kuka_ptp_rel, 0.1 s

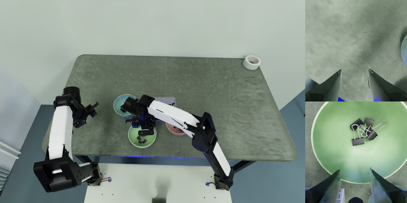R joints 61 126 116 -75 7 -125, 247 79 104, 12 1 -99, -9 100 0, 37. L joints 13 69 64 -69 4 -29, 238 345 163, 24 0 -97, 65 -74 16, 35. Camera -162 34 922, 56 0 -83, 2 -100 1

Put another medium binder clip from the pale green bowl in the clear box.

R: PTP_REL {A1 0.43, A2 0.22, A3 0.42, A4 -0.23, A5 0.03, A6 0.42}
R: GRIP(37.9)
L: GRIP(34.0)
